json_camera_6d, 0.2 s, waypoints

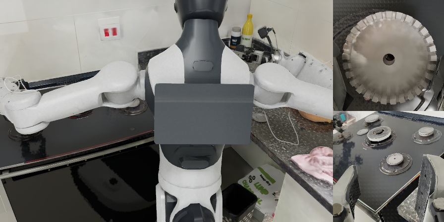R 280 -242 1353, -93 -26 27, 35 -34 87, 48. L -611 22 1455, 0 35 94, 100 -1 0, 71. Camera 856, 0 -84 -55
{"right": {"position": [0.280, -0.242, 1.353], "rotation": [0.134, -0.902, -0.410, 0.350, -0.345, 0.871], "gripper": 0.048}, "left": {"position": [-0.611, 0.022, 1.455], "rotation": [-0.006, -0.936, 0.351, 1.000, -0.006, -0.001], "gripper": 0.071}}

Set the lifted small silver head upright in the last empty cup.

{"right": {"position": [0.280, -0.242, 1.353], "rotation": [0.134, -0.902, -0.410, 0.350, -0.344, 0.871], "gripper": 0.049}, "left": {"position": [-0.627, 0.047, 1.439], "rotation": [-0.037, -0.922, 0.386, 0.998, -0.017, 0.054], "gripper": 0.030}}
